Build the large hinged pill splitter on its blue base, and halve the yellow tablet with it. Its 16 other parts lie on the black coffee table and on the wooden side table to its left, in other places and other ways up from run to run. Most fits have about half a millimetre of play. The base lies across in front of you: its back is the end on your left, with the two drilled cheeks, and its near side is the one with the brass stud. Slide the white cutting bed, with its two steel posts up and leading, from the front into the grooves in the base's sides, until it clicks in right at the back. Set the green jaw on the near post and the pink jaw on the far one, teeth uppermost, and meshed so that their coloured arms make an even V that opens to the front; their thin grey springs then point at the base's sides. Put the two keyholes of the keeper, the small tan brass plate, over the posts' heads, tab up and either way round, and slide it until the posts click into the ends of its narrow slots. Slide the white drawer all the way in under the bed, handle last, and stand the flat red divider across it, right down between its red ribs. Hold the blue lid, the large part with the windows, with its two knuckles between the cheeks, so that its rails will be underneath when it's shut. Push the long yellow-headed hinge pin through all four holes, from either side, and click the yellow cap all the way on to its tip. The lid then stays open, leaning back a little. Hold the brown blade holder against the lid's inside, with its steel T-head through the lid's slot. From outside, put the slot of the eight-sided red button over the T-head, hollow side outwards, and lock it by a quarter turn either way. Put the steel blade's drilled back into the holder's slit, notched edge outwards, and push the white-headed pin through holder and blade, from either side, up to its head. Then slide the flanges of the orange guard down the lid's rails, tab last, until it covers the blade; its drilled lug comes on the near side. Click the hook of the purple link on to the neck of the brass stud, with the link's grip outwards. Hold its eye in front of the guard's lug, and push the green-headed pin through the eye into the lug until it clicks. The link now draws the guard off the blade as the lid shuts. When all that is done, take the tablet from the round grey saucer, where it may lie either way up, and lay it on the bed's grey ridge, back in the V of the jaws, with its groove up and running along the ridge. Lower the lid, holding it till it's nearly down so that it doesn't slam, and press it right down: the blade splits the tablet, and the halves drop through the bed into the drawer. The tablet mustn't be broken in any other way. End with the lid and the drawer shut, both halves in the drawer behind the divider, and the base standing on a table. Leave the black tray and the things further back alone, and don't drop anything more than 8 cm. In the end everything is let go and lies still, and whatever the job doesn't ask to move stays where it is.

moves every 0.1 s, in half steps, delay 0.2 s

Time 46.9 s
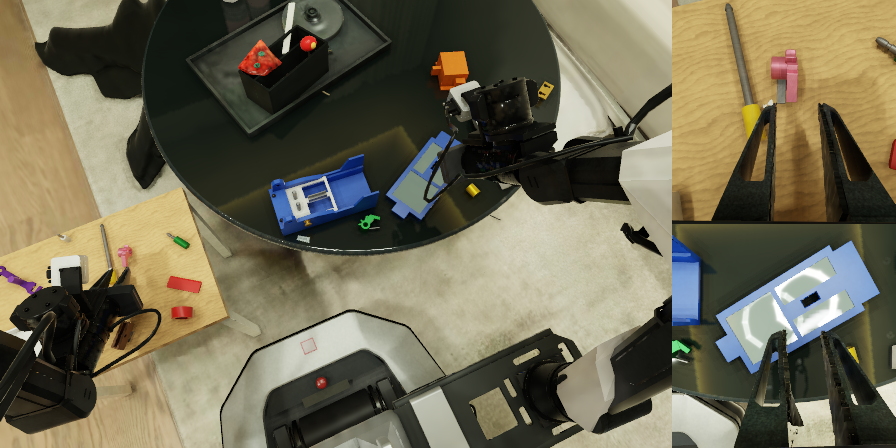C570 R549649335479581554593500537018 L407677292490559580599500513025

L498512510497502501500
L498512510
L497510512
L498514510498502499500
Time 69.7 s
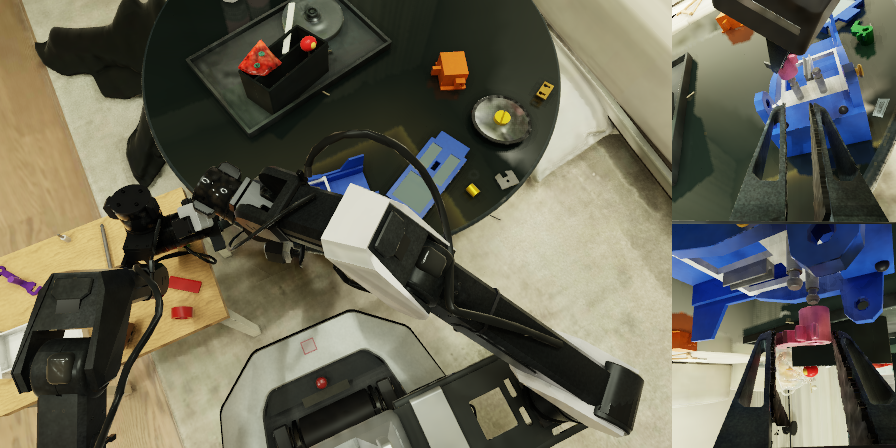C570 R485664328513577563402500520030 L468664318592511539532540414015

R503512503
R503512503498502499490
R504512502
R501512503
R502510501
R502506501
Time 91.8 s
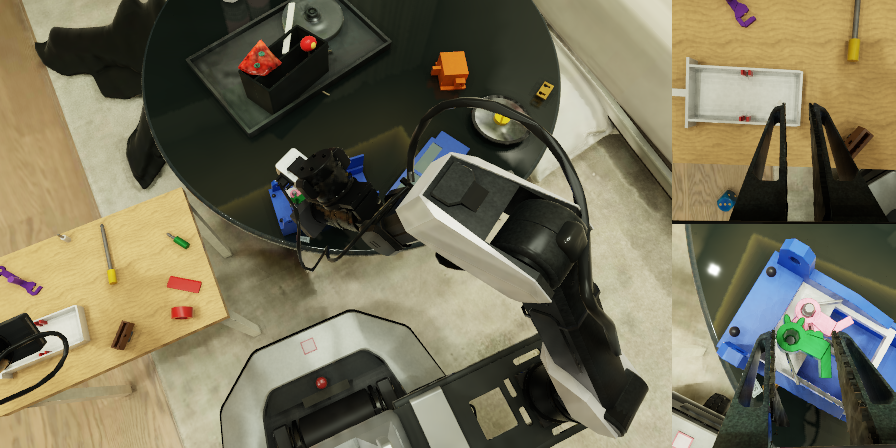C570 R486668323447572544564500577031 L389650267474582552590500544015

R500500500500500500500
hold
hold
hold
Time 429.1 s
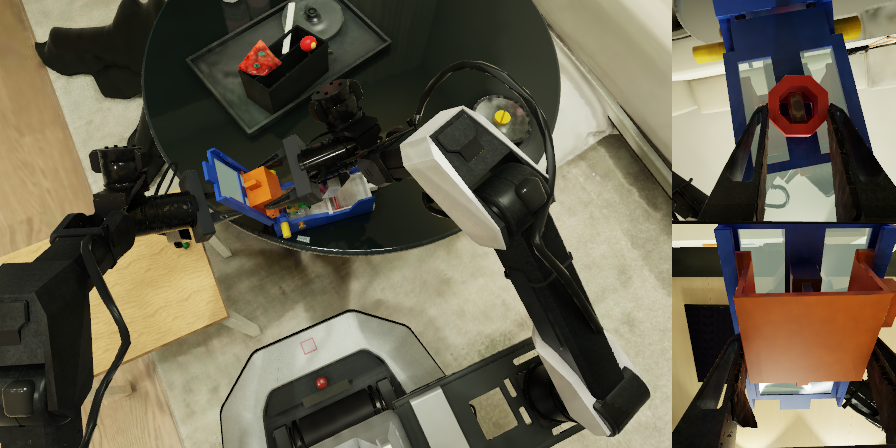C570 R470652321409533474527500404060 L464658318581548535468485593034

R500504500 L495502498485504495490
R500504500 L494502493489504495490
R500504500 L495506496493502497490
R500504500 L495504496
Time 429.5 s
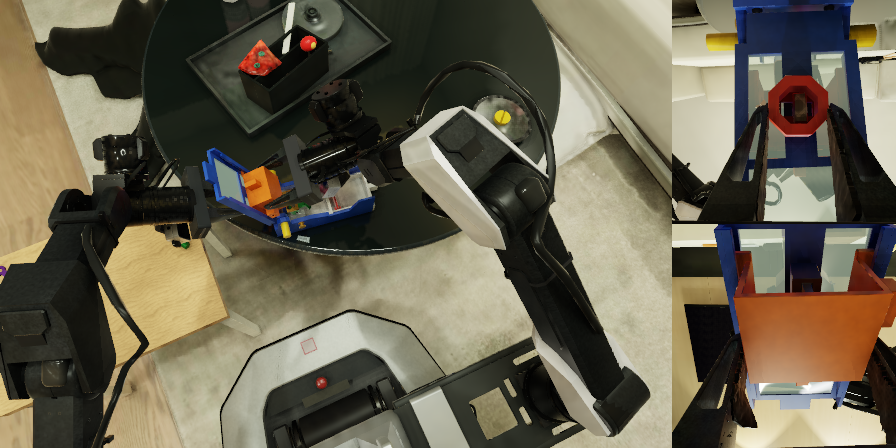C570 R470652321409533474527500404060 L464658318584548526472497596034

R500504500 L495506498
R500504500 L495504498
R500504500 L495504496
R500504500 L495502496
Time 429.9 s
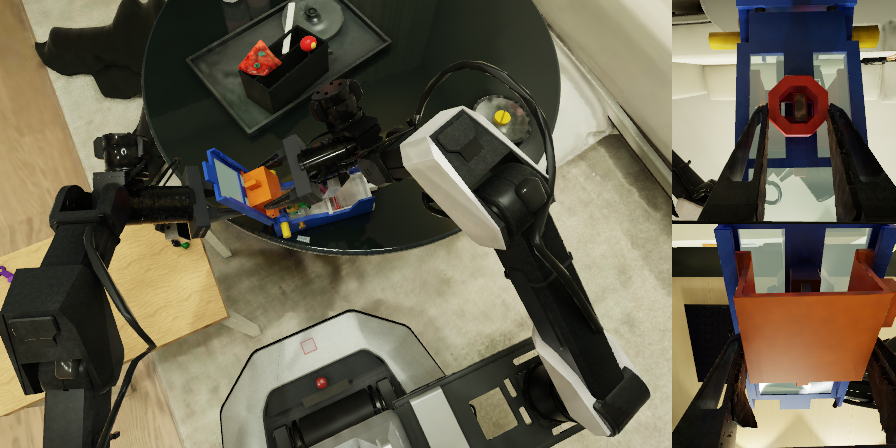C570 R470652321409533474527500404060 L464658318584548525473498596034

R500504500 L495502498
R500504500 L495506498
R500504500 L495502498
R500504500 L495502496
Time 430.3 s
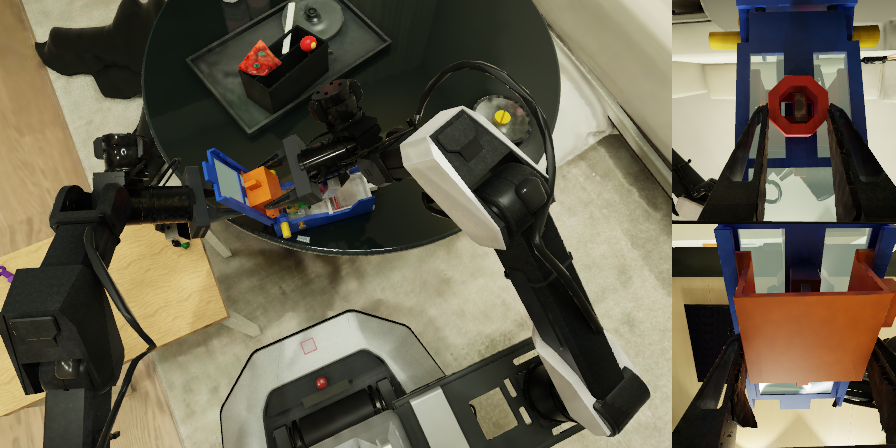C570 R470652321409533474528501404060 L464658318584548525473498596034

R500504500 L496502498
R500504500 L495504498
R500504500 L496502498
R500504500 L495502498
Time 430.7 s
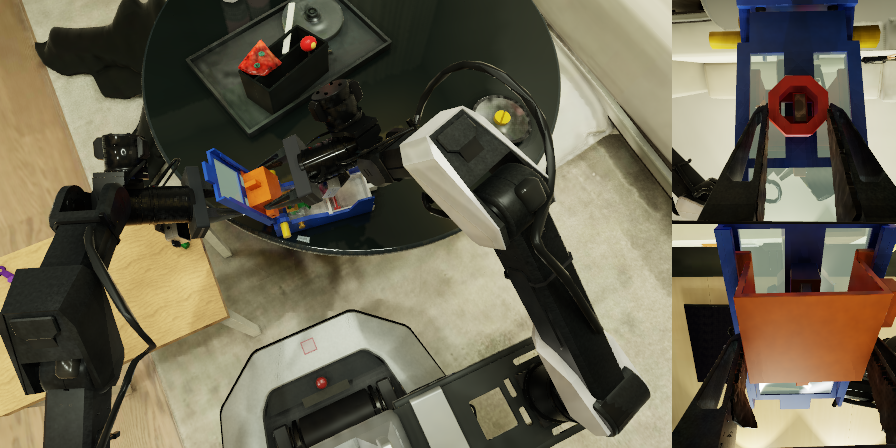C570 R470652321409533474528501404060 L464658317585547525473498596034

R502504501 L495502498
R502504501 L495502498
R500504500 L495500498
R500504500 L495500498
R502504501 L495502498
R502504501 L495502498
R502504501 L495504498
R500504500 L495504498
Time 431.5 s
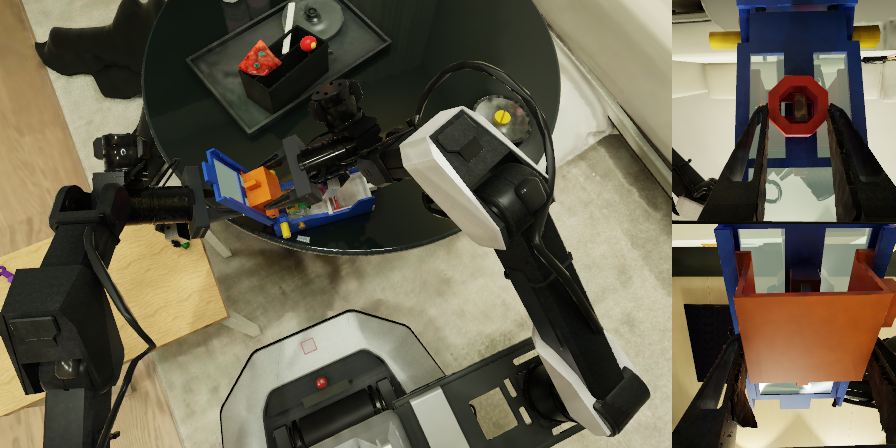C570 R470652320409533474528501404060 L464658317585547525473498596034

R502504501 L495504498
R496492498500500500514 L503500499498500499519
R492478494502500501514 L512496499501502498519
R492476492501498503510 L513496501503502499513
R494474493502496505500 L510498502
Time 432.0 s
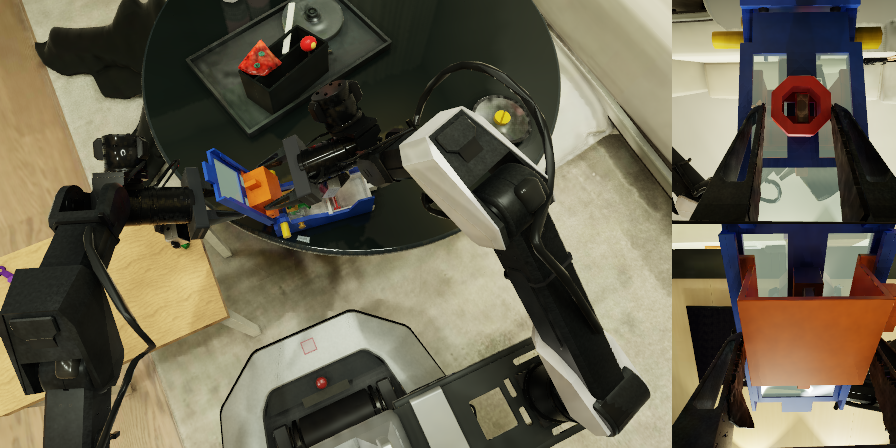C570 R470653321409534475526500404067 L464658317585547524473499596044

R509466500 L486490496
R523458503 L468482493
R518458504 L471484496
R518454508 L472486499
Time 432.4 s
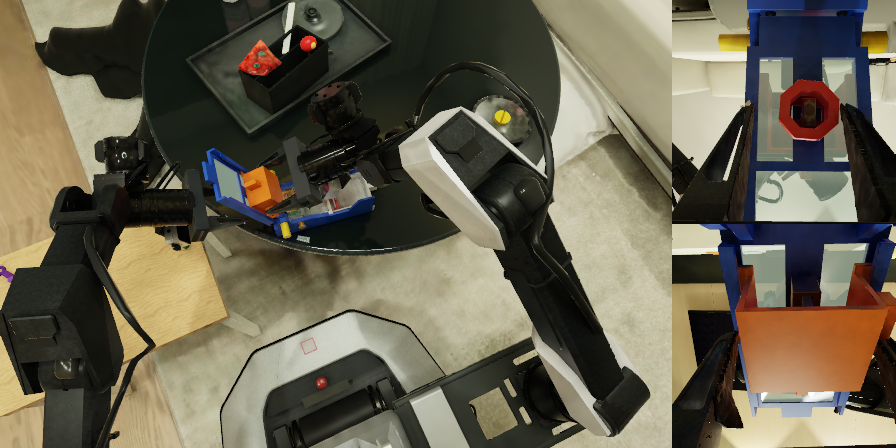C570 R471653321410535475527500404072 L463658316585547523474500596051

R516456503 L479490493502498501500
R514454502 L482492492
R508458501502498505500 L487494494
R506460501502498505500 L496488500
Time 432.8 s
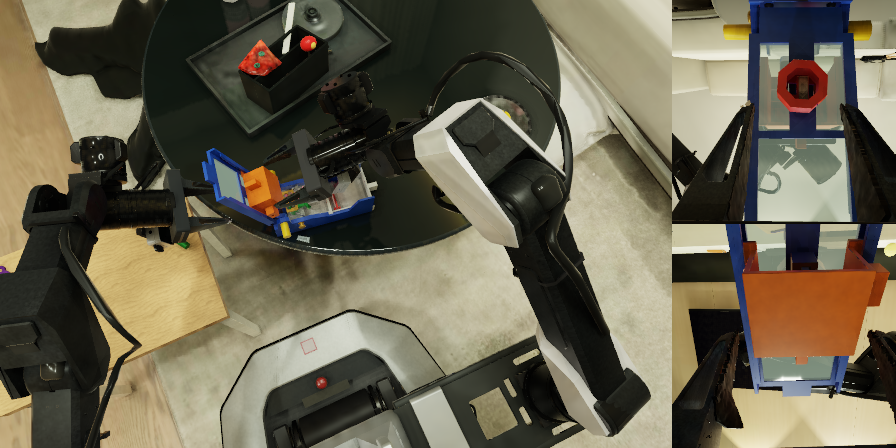C570 R475650322410535475526500404072 L457656314585547524473500596051

R506462501502498505500 L501494503
R508460501501498507500 L504496502
R508460501501498507500 L505498502
R508462501502498505500 L505500502
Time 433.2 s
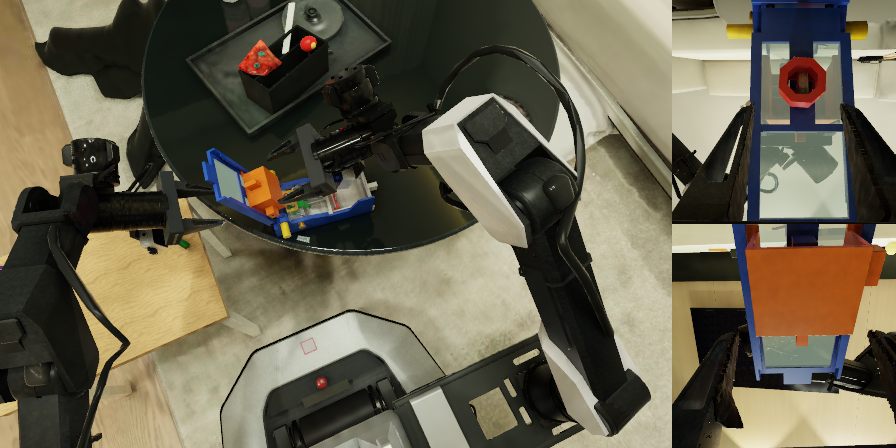C570 R476647323410535476526500403072 L455655314585547525472500596051

R507464499502496505500 L504498502
R505468498502496505500
R501470498502498505500
R499472497501498507500
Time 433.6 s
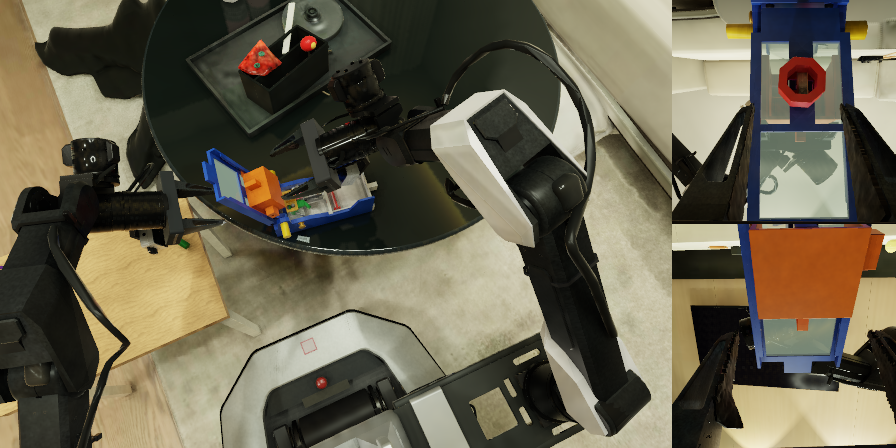C570 R478645323410535476526500403072 L455655314585547525472500596051

R499474497501496507500
R500478496
R500478496
R499482497
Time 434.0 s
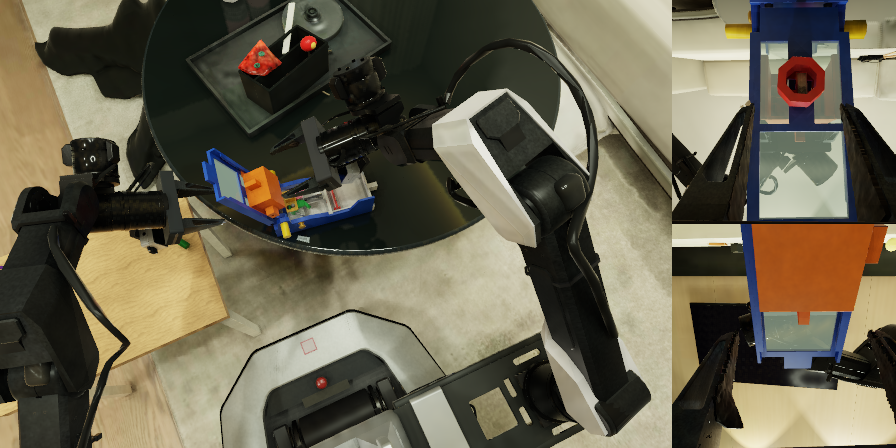C570 R478644324409534476526501403072 L455655314585547525472499596051

R498488499
R498494499
hold
hold
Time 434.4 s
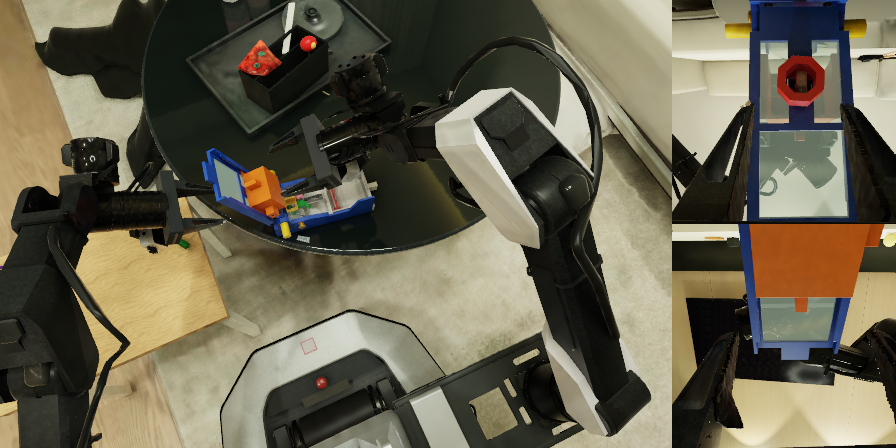C570 R478642323409533475527502404072 L455655314585547525472499596051

hold
R500488500 L474512504507500514478
R500476500 L448526508515498526478
R512474508517502497500 L406538509522498545487
R523480517533504495500 L372550502525500557500
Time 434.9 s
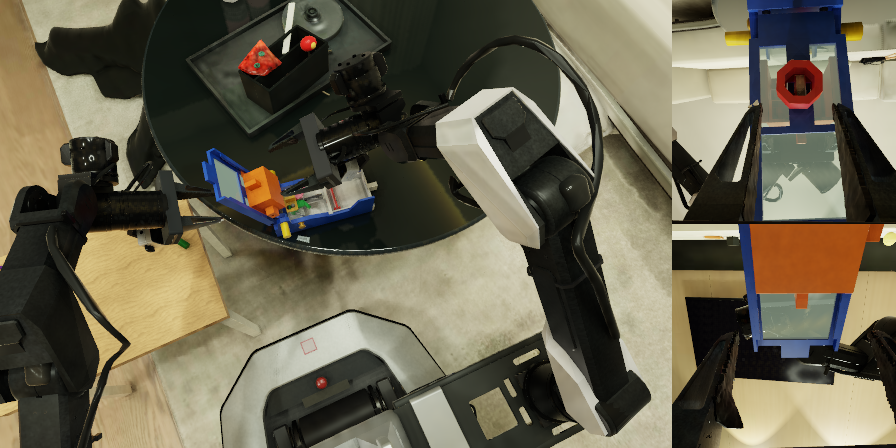C570 R478641323409533475527501404072 L453655315582551527473493596037

R539494526552504492500 L359542497522502560500
R552508532564502489500 L360536490518502558500
R561516531566500484500 L364530481512506558500
R565516531570498481500 L364528470507508558500
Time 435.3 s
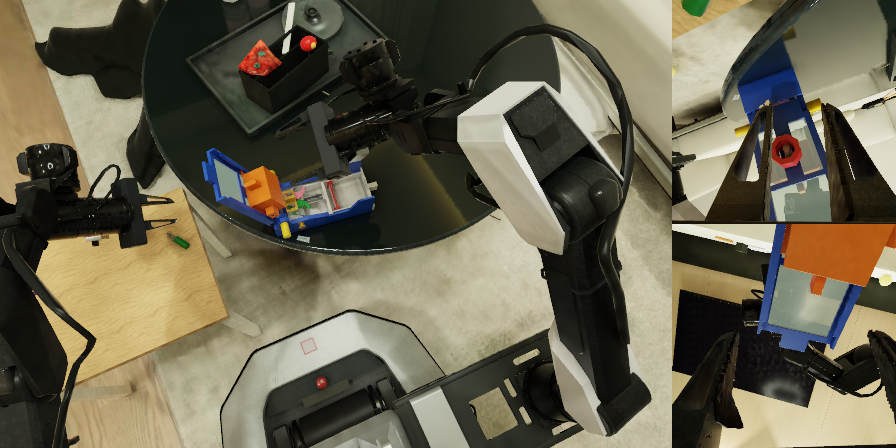C570 R483638327410542486528530409072 L429665315557574536485466593029

R571514527568494475500 L365524464501510557500
R575514524567492473500 L366520456497510556500
R578514521565490467500 L370514449492512553500
R580516516562488464500 L372510439487514553500
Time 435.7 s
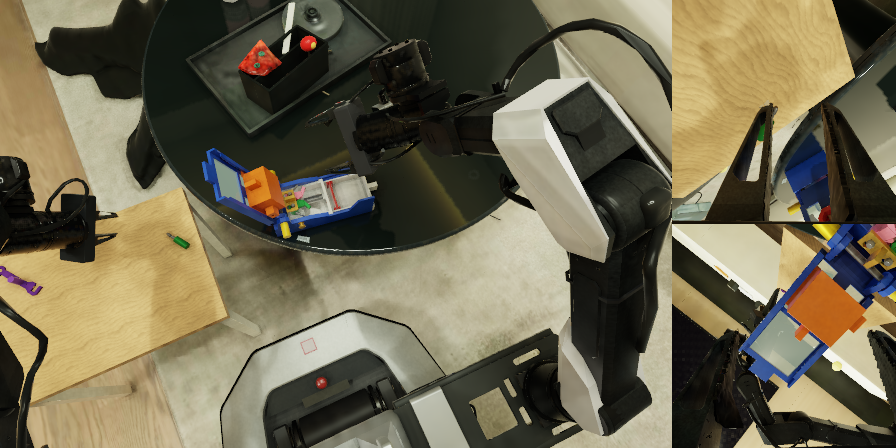C570 R496642333418556508539566436072 L402671310524590537510460591029

R583514511557484460500 L376504434484514552500
R586514508554484456500 L379500427479514548500
R590512505552482453500 L386498426476514544500
R591512501548478451500 L390498423475512541500
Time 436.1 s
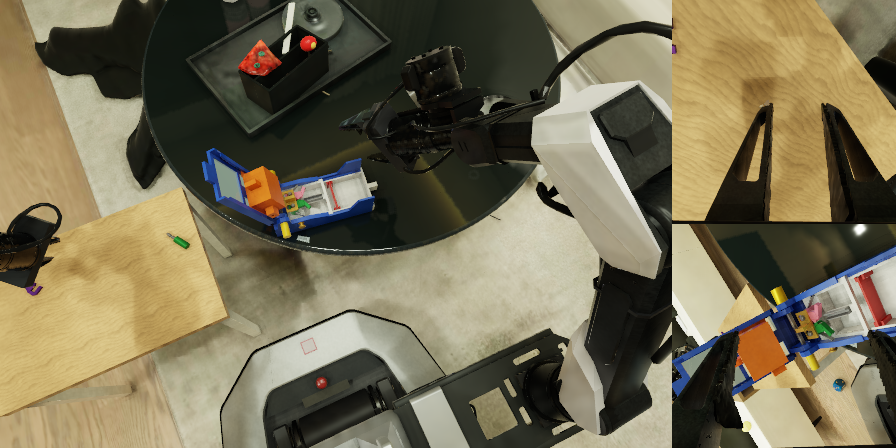C570 R511645337433569528565573476072 L377672298491596527536478591029

R593510498543476447500 L432512452483506523500
R595510494540476445500 L468526484494500508500
R595508488534474443500 L489522500
R597508484531474439500 L499518497
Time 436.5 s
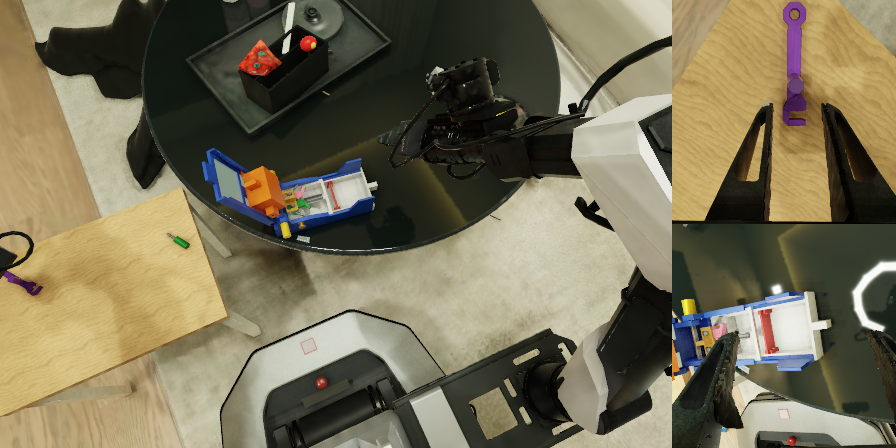C570 R530648338454577544588545514072 L359672287470594517545498589029

R578504482523480453500 L500510496
R559502485514486464500 L500506496
R533502490506494481500 L500506496
R511502494 L500506496
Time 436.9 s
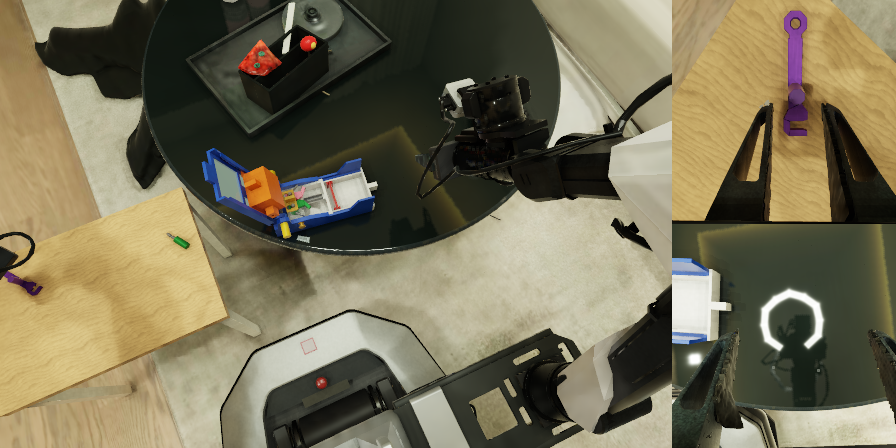C570 R546649335475581553593505536072 L358673288469594517545499589029

R503502497 L501504498
L501504498
hold
hold
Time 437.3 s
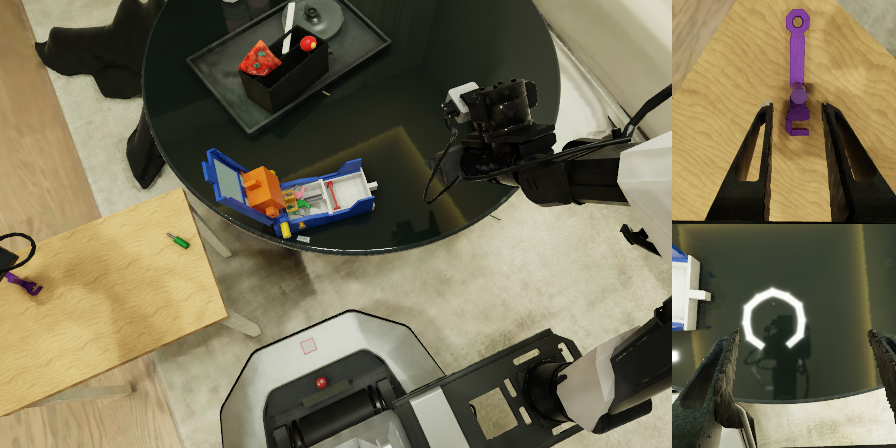C570 R549649335478581554593500538072 L358674287469594517545499589029

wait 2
L498514504499498497500
L498526505
L496532505
L497518501
L497512503
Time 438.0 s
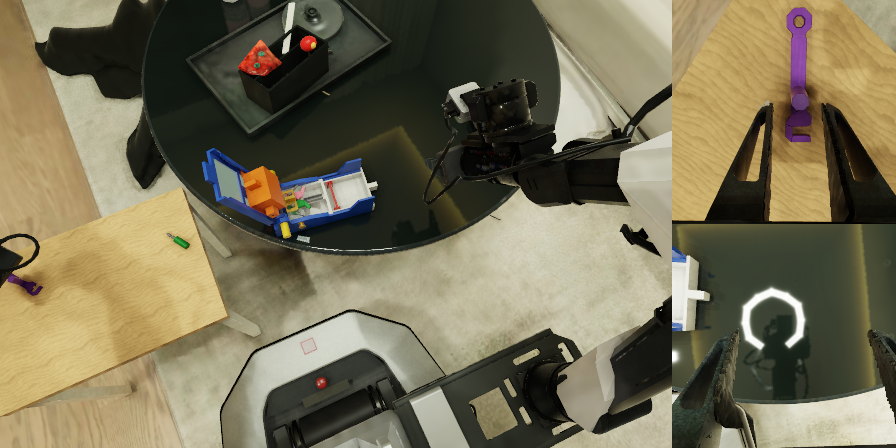C570 R549649335478581554593500538072 L358677287470594515545500589029

L496510505
L497514503
L497516503499500497500
L498514504
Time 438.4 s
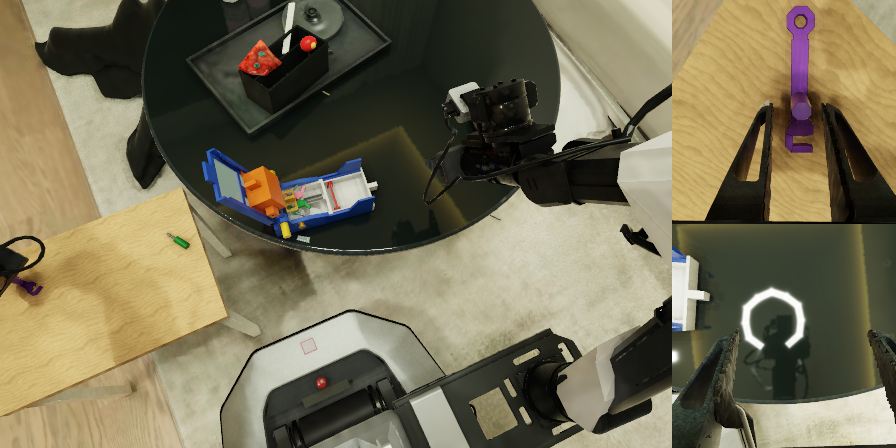C570 R549649335478581554593500538072 L358680288470594515545500589029

L498512505
L499506502
hold
hold
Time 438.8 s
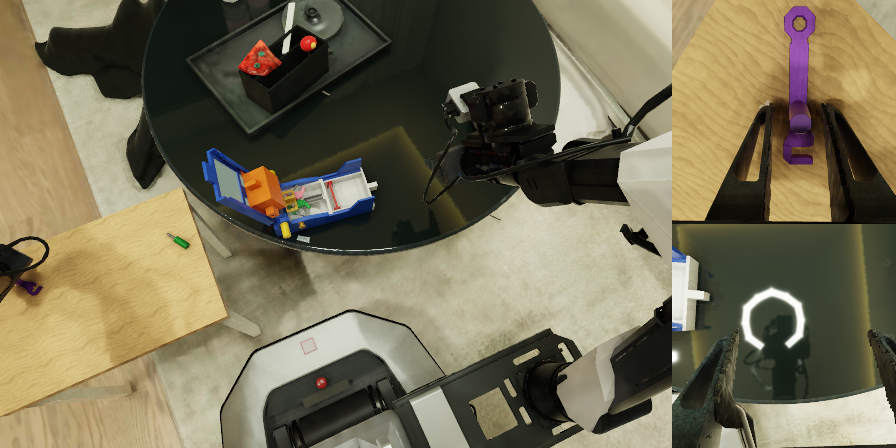C570 R549649335478581554593500538072 L357683288471594514545501589029

L498496504
L498496504
hold
hold
hold
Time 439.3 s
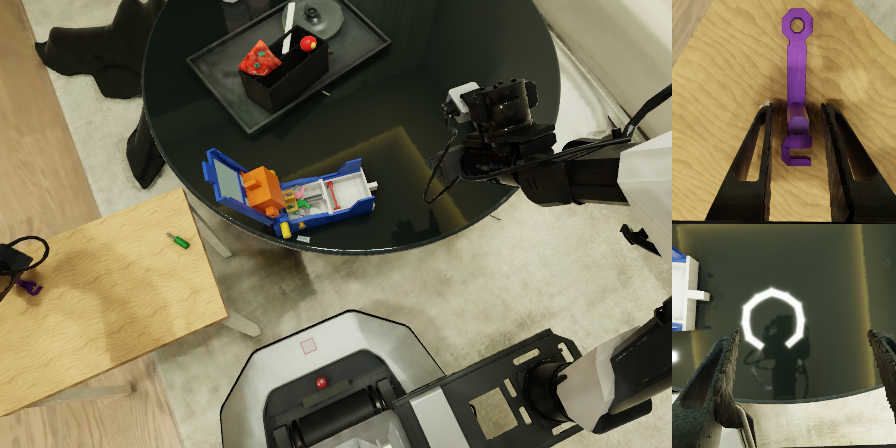C570 R549649335478581554593500538072 L357683289471594515545500589029

L500500500500498500471
L500500500500498500471
L500502500500500500485
L501502498500500500490
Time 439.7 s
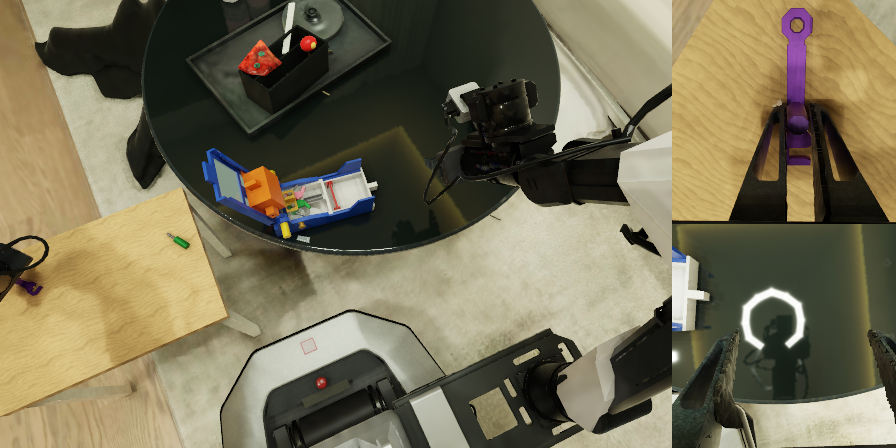C570 R549649335478581554593500538072 L357683289471594515545500589013

L501500498500500500490
L500500500500500500490
hold
hold
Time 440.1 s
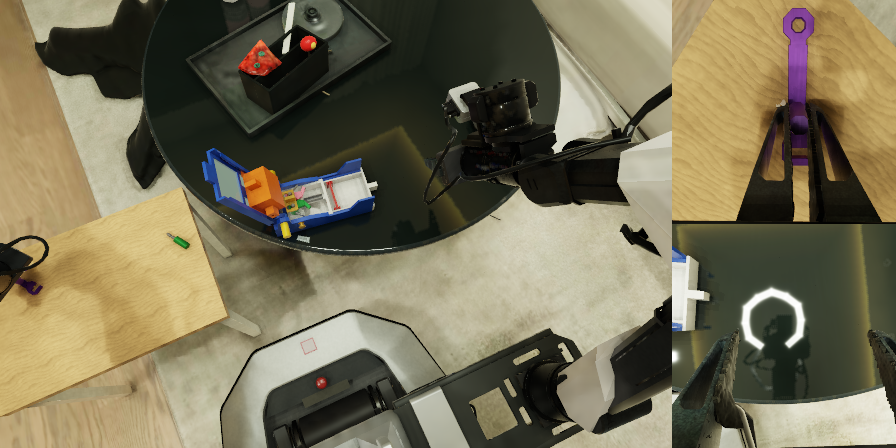C570 R549649335478581554593500538072 L357683289471594515545500589011

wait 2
L500484500
L499470502
L517464505496516498490
L531456514494532499490
L551464514490550498490
L566476514487564494490
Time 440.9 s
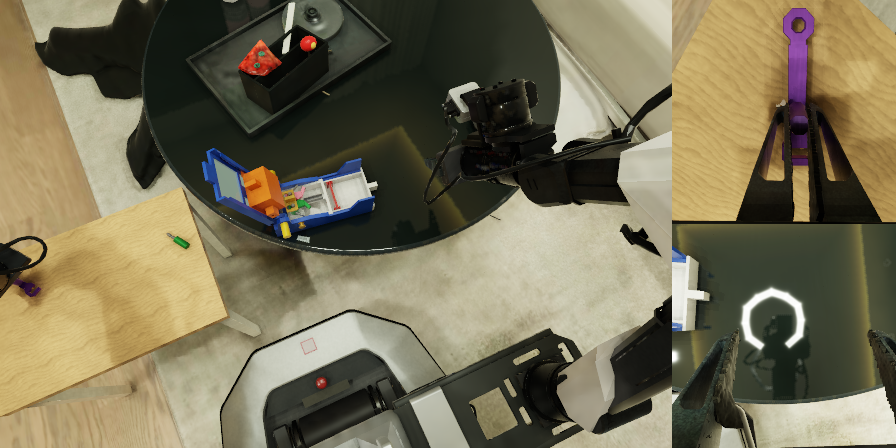C570 R549649335478581554593500538072 L360679288474596513554503584011

L571486507485568494490
L570492505485568495490
L570492505487570494490
L570490505488572492490
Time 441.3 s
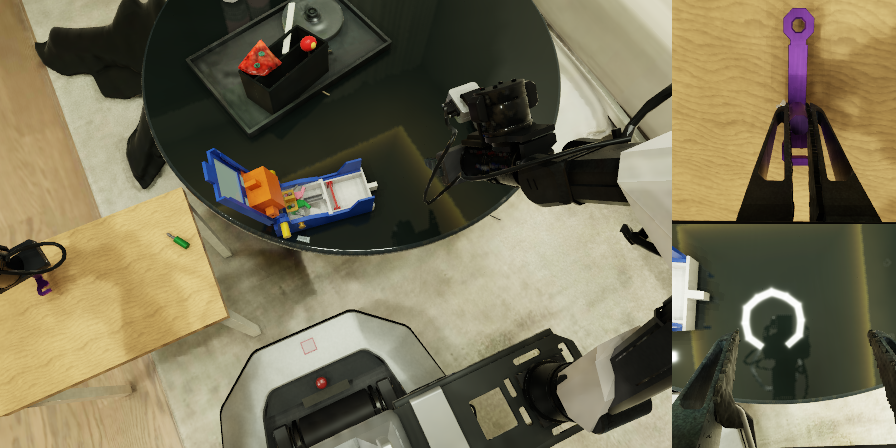C570 R549649335478581554593500538072 L371676290483597514584507553011

L570488500490570493490
L570490500492570494490
L571488499494572493490
L570492496495572491490
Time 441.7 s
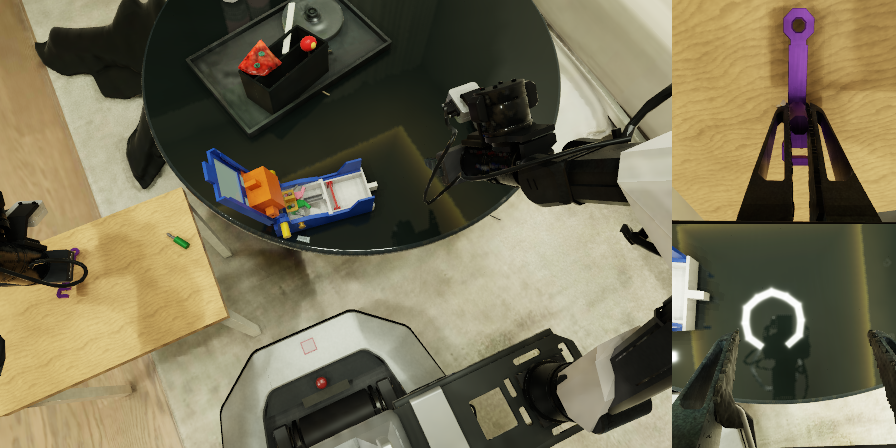C570 R549649335478581554593500538072 L385676290494599511600505502011

L569494491495572491490
L569494491495572491490
L570494490498572490490
L568496491500570489490
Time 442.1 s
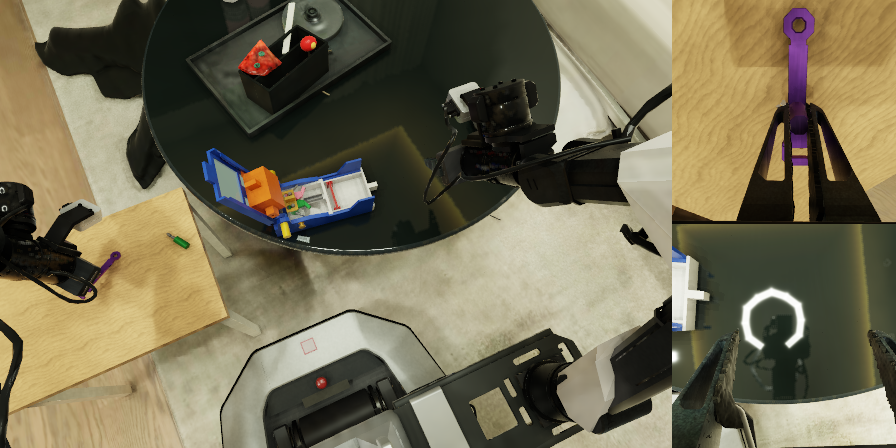C570 R549649335478581554593500538072 L398675289506600507587499450011

L565496487501570487490
L566496484502572486490
L567496482504570486490
L567496482504570486490
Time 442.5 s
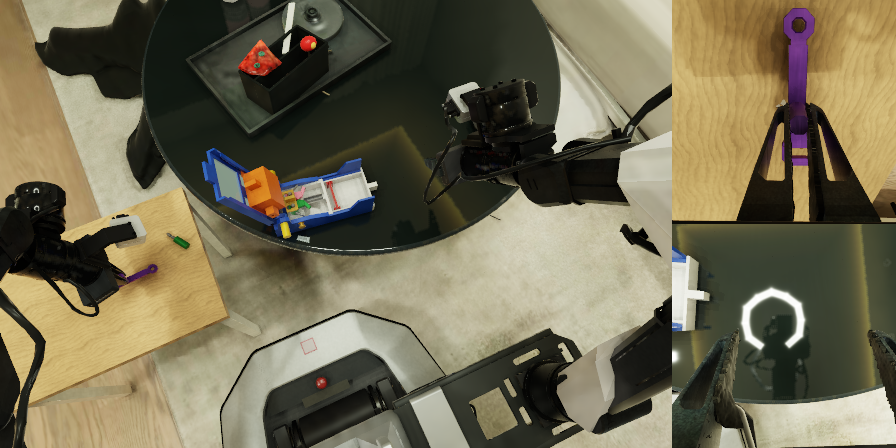C570 R549649335478581554593500538072 L411675287517599502549493413011

L566500479505570483490
L564504478506568481490
L559510476505564483490
L555514479506560485490
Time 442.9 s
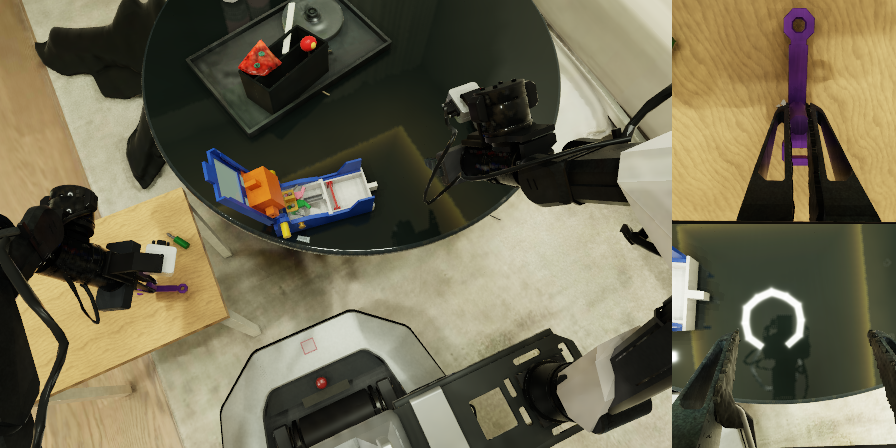C570 R549649335478581554593500538072 L424675283527596495497495400011

L534524487504532491490
L513534495499508497490
L501524498
L498510499
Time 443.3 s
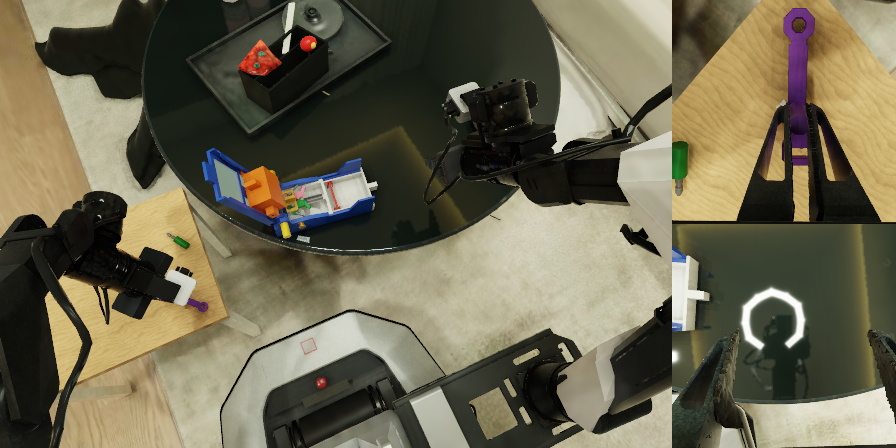C570 R549649335478581554593500538072 L433678280532594489465501406011

hold
hold
hold
L496504500
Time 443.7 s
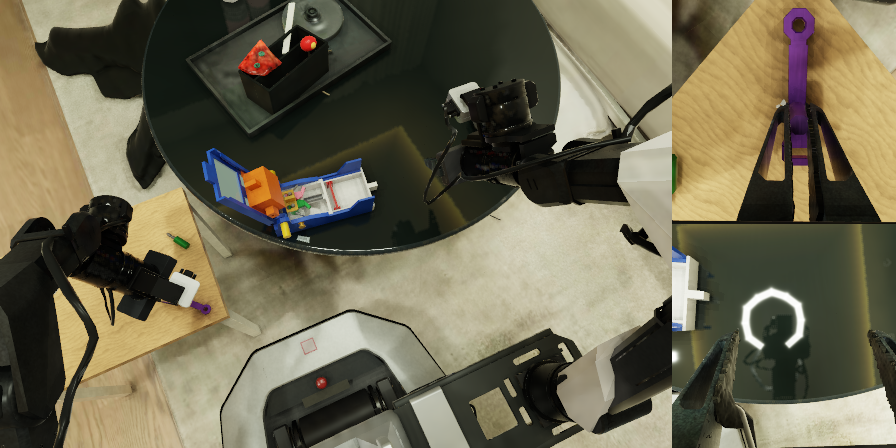C570 R549649335478581554593500538072 L433681280532594488465500406011

L494508499500498500490
L494508499
L496510500
L498514499
L498516499
L498514499
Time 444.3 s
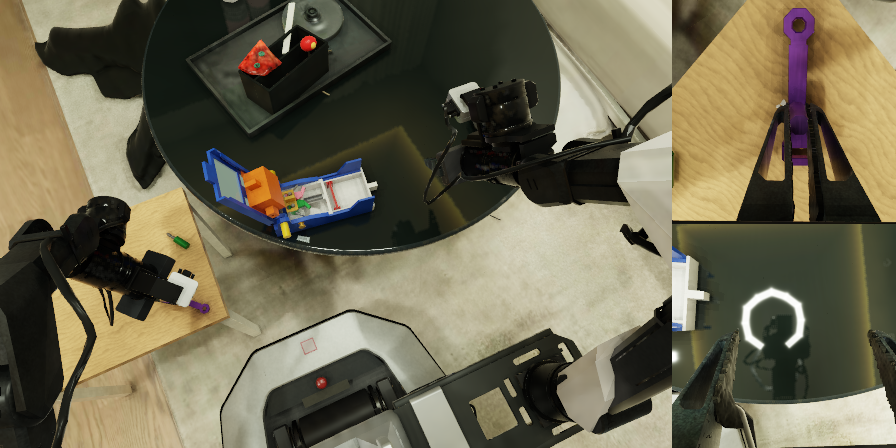C570 R549649335478581554593500538072 L432682280532594489465501406011

L496516498
L496516498501498498490
L500500500500500500490
hold
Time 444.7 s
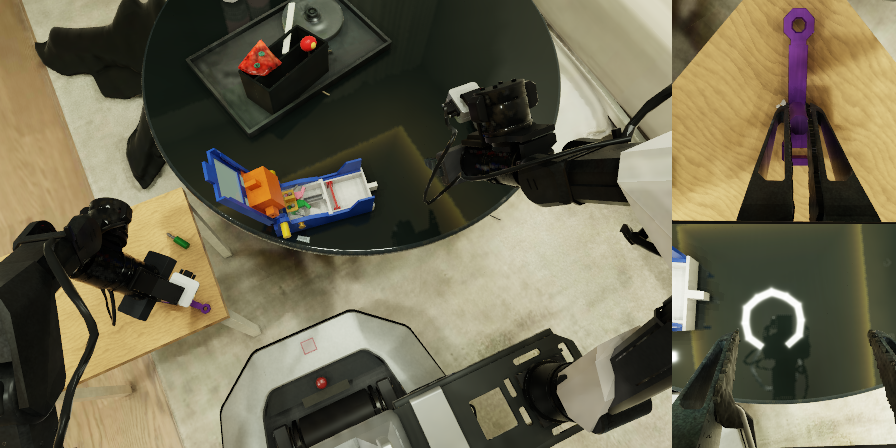C570 R549649335478581554593500538072 L432683280533594489466501406011

hold
hold
L500502500500500500514
L500502500501500498512
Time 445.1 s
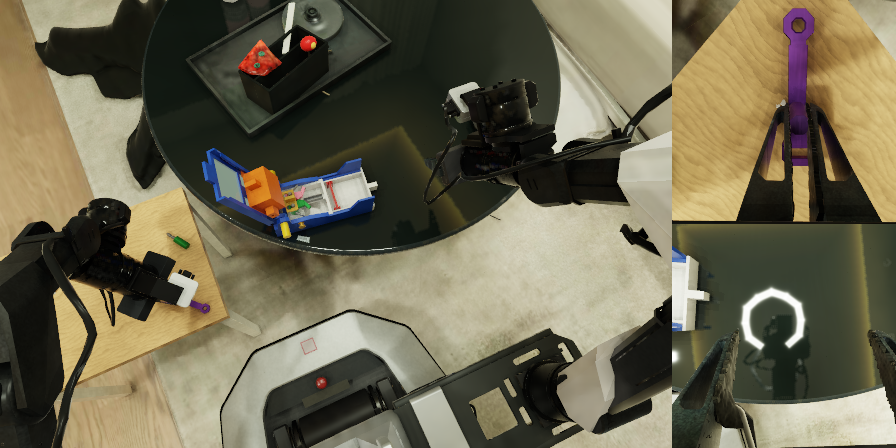C570 R549649335478581554593500538072 L432683280533594489466501406011

L500502500500500500509
hold
hold
hold
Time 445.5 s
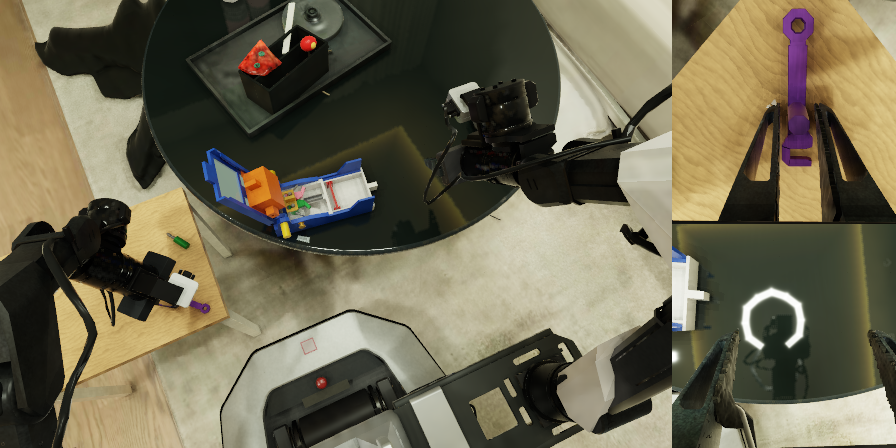C570 R549649335478581554593500538072 L432683280533594489466501406021

L493484501
L488470503
L487462505
L489460506
L490456507
L490454509
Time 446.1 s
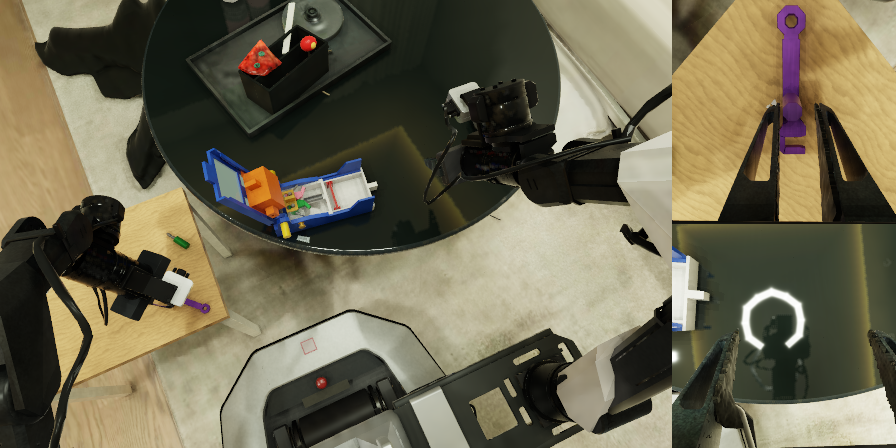C570 R549649335478581554593500538072 L431679280533594487466499406022

L492470508
L496486505
L497496501
L497496501
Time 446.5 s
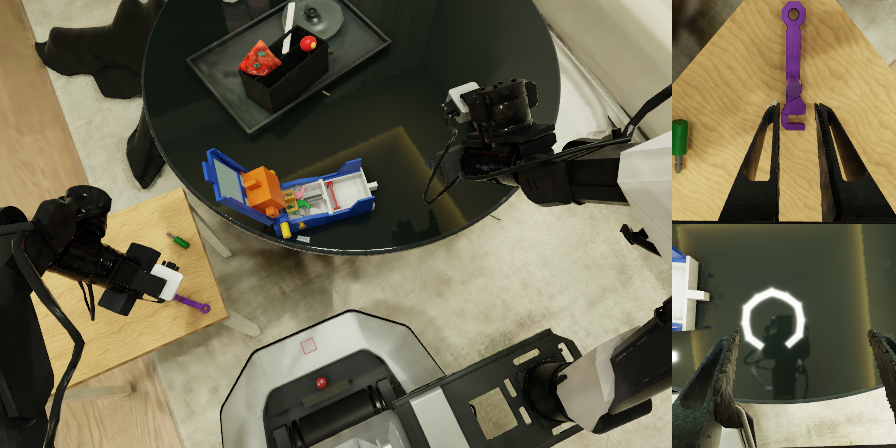C570 R549649335478581554593500538072 L430673281533594488466500406022

L497496501
L498496499
hold
hold
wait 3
